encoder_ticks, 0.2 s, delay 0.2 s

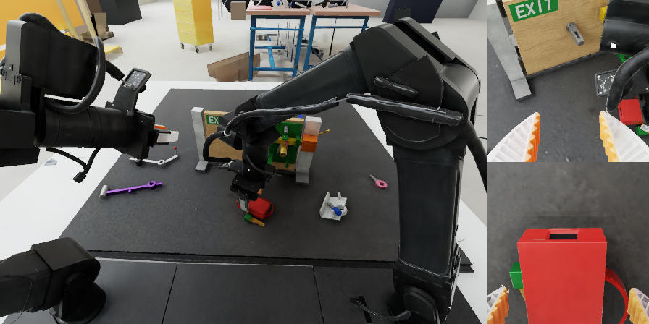R joints 51 114 77 -54 0 -14, 248 -20 49, -1 0 -100, 86 -50 -1, 67. L joints -30 38 42 -36 -1 0, 223 151 265, 73 -44 -52, -52 -85 0, 32. Camera -123 -2 487, 76 2 -65, 2 -100 0
2629,3349,2927,1437,2045,1889,67,1704,2478,2529,1643,2040,2049,32

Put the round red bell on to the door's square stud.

2628,3351,2902,1463,2041,1888,66,1704,2478,2529,1643,2040,2049,33
